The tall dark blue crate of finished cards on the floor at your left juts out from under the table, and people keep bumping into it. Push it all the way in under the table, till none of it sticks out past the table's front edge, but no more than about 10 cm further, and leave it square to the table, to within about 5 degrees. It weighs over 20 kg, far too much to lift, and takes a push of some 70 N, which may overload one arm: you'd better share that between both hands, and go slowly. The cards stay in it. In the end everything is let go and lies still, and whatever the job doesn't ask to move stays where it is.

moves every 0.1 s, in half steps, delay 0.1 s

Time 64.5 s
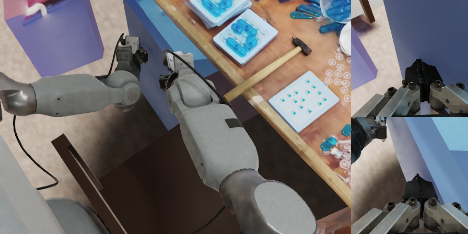C566 R498738387489579560598499519000e534639262 L469767436505554584600499495000e396680336

R634458545511518483500e513482498 L583446514507510488500
R616466541509514485500 L587444511508512486500
R617466539509514485500 L587444511508512486500
R630460545513518482500e511484497 L583446511508510486500e517494518
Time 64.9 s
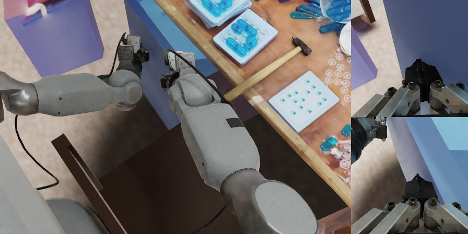C566 R499737387489579560598500519000e534638262 L470766436504554584600499495000e397680336

R615464538511516483500 L586444509508510486500e517494518
R616462536511516483500 L585444510508512486500
R613462534509514485500 L581448513507512488500
R613462534509514485500 L594440516508512486500e525496513
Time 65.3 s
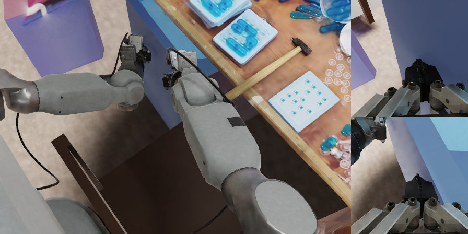C566 R500737388489579560598499519000e534638263 L471766436505554584600499495000e398679337

R614462535509514485500 L585448515507510488500
R613462537509514485500 L584446512508510486500
R611464538509514485500 L595438514509512485500e524496510
R611464538509516485500 L581446513508510486500
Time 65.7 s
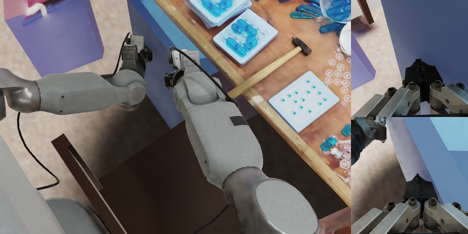C566 R501737388489579560598499519000e534638263 L473765436505554584600499495000e399679338

R608462534509516485500 L578446511508510486500
R606460530511514486500 L574448510507510488500
R604460529511514486500 L572450509507510488500
R500500500500500500500 L500500500500500500500
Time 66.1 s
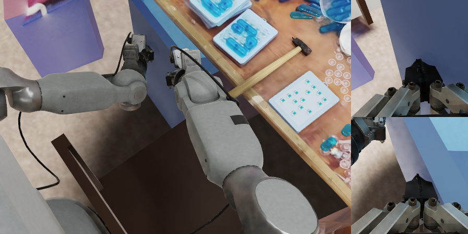C566 R502737389490579560598499518000e534638263 L474765436505554584600499495000e399679338

R500500500500500500500
L507494500
L507494500
L507494500
L506496501
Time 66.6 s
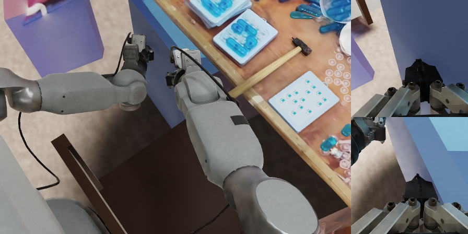C566 R502737389490579560598499518000e534638263 L474765436505554584600499494000e399679338

L506496501
L506496501
L506496501
L506496501
L506496501
L506496501
R496510495513506501500 L502502489
R491520492525512501500 L495510478500500500500
R489536484528516503500 L493520472499498502500
R486534489527514505500 L488530474500496504500
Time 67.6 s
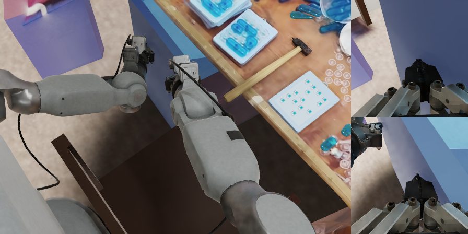C566 R502739389494571570599497512000e533643258 L474765434506553585600498494000e399679337

R494538491527514505500 L492536479
R505536496528516503500e456572461 L499538483500496504500
R514540497527518502500e447572467 L506536487500496504500
R518540502527518505500 L507534488498496503500
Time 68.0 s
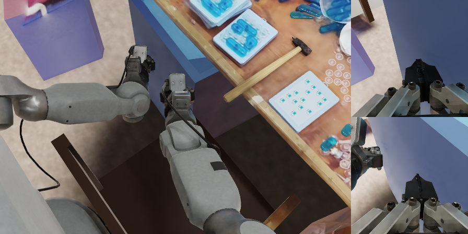C566 R501744389500554584600498502000e527656251 L475771430503553585600500496000e403681334

R518524504515510502500 L505520496
R520512503503506499500 L505506503500498500500
R527492510 L510496506501500498500
R527488510504504498500 L514494504501502498500e506494518
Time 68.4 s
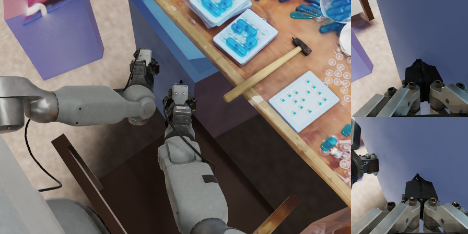C566 R504749389505546589600499495000e521662249 L477773430502553585600500497000e409681334

R543482510503508495500e498504492 L522490506502502497500e507492519
R558478512503510495500e499504490 L533482511505506496500
R572474514505514496500 L544474513504506493500
R585468515506516494500 L555464513505508491500
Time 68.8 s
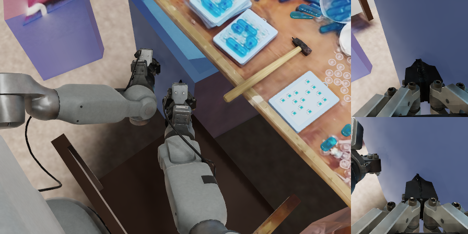C566 R504749389504546589600499496000e520663248 L478773430503553585600499497000e409680336

R593466517507516493500 L560458513506508490500
R602464518507518493500 L565454512506510490500
R606462519508518491500 L571452511507510488500
R608460520508518491500 L573448512507510488500
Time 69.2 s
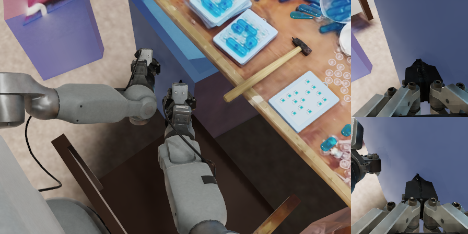C566 R504749389504546589600499496000e520664248 L478773430503553585600500497000e409680336

R612460517508520491500 L577448512508510486500e515490521
R614458517508520491500 L580448514508510486500e519490523
R617456516508520491500 L582448515509510489500
R622456516508520491500 L586448518507510488500
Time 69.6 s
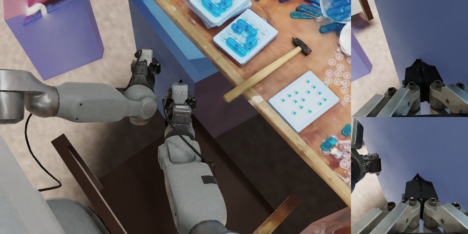C566 R504749389504546589600499496000e520664248 L478773430502553585600500498000e409679338

R623456517508520491500e511492493 L588446514507512488500
R639452522508522491500e513490494 L584444509508512486500
R626456521509520494500 L586440506508512486500
R624456520510520492500 L600434510509514485500e518492516
